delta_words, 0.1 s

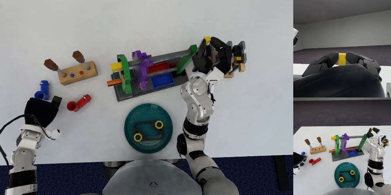R 170 463 252, -26 -17 95, 96 9 28, 15, tips -11 71 123, -12 94 121, -48 41 56. L -329 645 79, -30 94 16, 47 0 88, 40, tips 10 52 125, 11 101 132, 47 35 55. Camera 692, 1 98 20, 100 -1 0

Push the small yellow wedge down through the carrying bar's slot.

R left 1 down 4 tipaway 0 close 15t500500500i500500500 L right 0 tipaway 0 open 6t500501500i500500500
